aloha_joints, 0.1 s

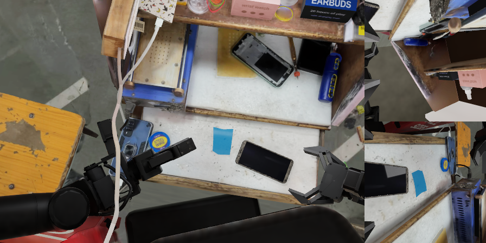R joints -29 -82 110 -101 -26 -42 -13, 171 -254 68, 49 71 -51, 84 -54 6, 100. L joints 121 125 54 -116 121 -22 -36, 258 0 171, 27 -96 0, -19 -5 98, 53. Camera 152 31 864, 23 -4 -97, -16 -99 0
[2.106, 2.190, 0.944, -2.033, 2.120, -0.382, -0.628, 0.49, -0.503, -1.427, 1.912, -1.755, -0.460, -0.731, -0.222, 0.94]

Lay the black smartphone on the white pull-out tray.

done
